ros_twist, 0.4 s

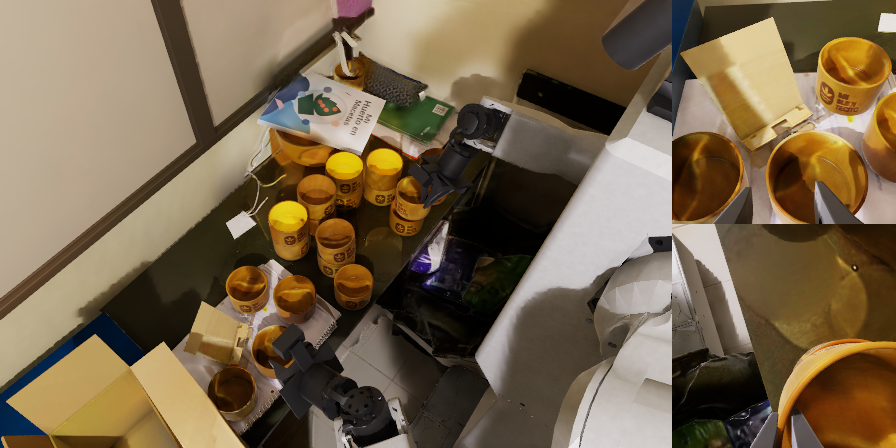R 386 -232 128, 15 43 -89, 96 -29 2, 6. L 387 228 179, 87 -6 -50, -7 -100 0, 27. Camera 134 404 974, 36 -46 -82, -79 -62 0

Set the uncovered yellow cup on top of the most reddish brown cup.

right_twist: {linear: {x: 0.014, y: 0.012, z: -0.029}, angular: {x: 0.01, y: -0.01, z: -0.01}}
right_gripper: {position: 0.000}
left_twist: {linear: {x: 0.000, y: 0.000, z: 0.000}, angular: {x: 0.00, y: 0.00, z: 0.00}}
left_gripper: {position: 0.028}
